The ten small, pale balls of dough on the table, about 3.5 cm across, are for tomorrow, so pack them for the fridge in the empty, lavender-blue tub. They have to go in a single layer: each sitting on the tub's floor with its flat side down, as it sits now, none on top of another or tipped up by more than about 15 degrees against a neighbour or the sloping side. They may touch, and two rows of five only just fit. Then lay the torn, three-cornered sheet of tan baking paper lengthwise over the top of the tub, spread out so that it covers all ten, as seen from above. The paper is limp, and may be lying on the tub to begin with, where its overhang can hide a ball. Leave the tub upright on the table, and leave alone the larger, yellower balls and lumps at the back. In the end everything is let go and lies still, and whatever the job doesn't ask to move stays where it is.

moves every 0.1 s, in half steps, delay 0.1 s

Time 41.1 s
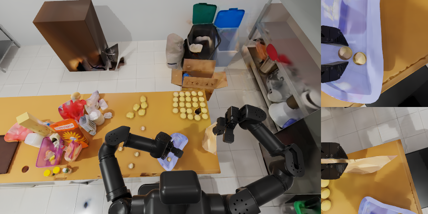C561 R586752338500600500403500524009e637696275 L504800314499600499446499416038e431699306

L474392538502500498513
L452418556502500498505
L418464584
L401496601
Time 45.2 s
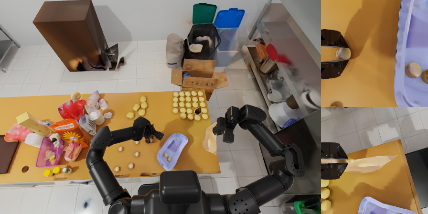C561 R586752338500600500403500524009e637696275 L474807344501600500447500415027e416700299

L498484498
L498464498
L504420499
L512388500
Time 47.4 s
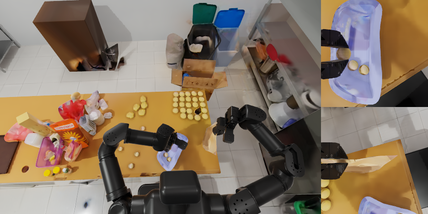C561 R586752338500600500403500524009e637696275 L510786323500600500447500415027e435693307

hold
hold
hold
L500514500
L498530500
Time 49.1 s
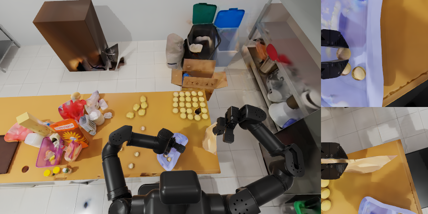C561 R586752338500600500403500524009e637696275 L508804321500600500447500415027e436704307

L484494478
L487494483
L494496491500500500514
L496498497500500500511
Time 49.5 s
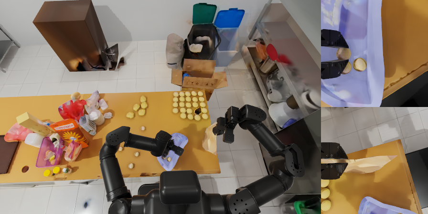C561 R586752338500600500403500524009e637696275 L505803317500600500447500415028e433703307

L500500500500500500509
hold
hold
hold
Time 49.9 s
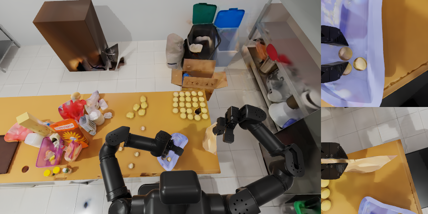C561 R586752338500600500403500524009e637696275 L505803317500600500447500415037e432703306

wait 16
L500480500
L500462500
L495426503502500500516
L487402504502500500516
L456418506502500498512
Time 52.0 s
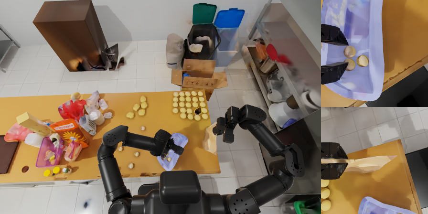C561 R586752338500600500403500524009e637696275 L504794316499600499447499415045e429698305

L422450505502500498505
L384480500
L366494498
L354502494
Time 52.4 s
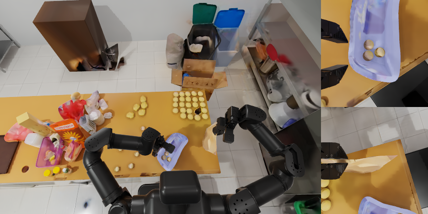C561 R586752338500600500403500524009e637696275 L487784317501600500447501416053e413690296

L354504494
L363530493
L371554495
L406558492
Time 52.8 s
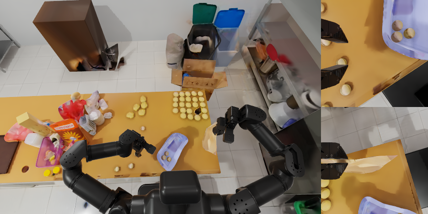C561 R586752338500600500403500524009e637696275 L459788317501600501446501416053e393690278

L438548496
L474526499
L488512498
hold
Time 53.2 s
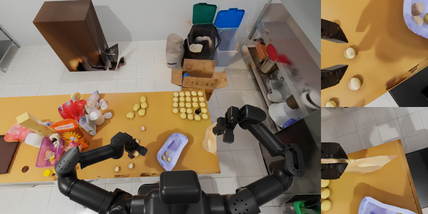C561 R586752338500600500403500524009e637696275 L448796316500600500447500415053e388695270

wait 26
L502516500
L502534502
L500544500
L500546498
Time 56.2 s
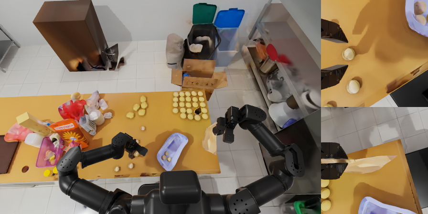C561 R586752338500600500403500524009e637696275 L449800317501600501447501415053e389696272

L501536496
L499524496
L498514500500500502468
L500508500500502502468
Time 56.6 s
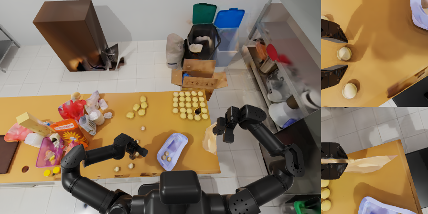C561 R586752338500600500403500524009e637696275 L448806316500600500447500415050e390698274

L500504500500502500474
L500502498500500500490
L500502498500500500495
L500502498500500500495
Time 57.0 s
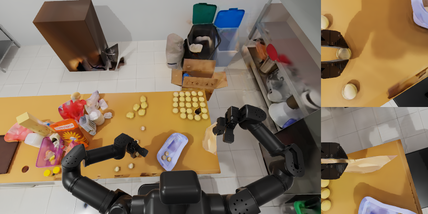C561 R586752338500600500403500524009e637696275 L448807317500600500447500415026e390697274

L500502498500500500495
L500502498500500500505
hold
L500484498
L500466498
L506424503
L511394504
L543406508
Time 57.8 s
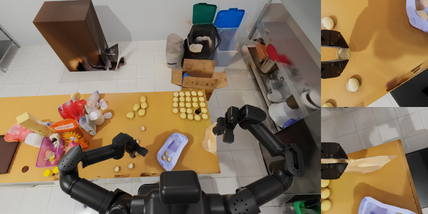C561 R586752338500600500403500524009e637696275 L448797315499600499447499415026e389695273

L569432503
L606464498
L629486497
L642498491
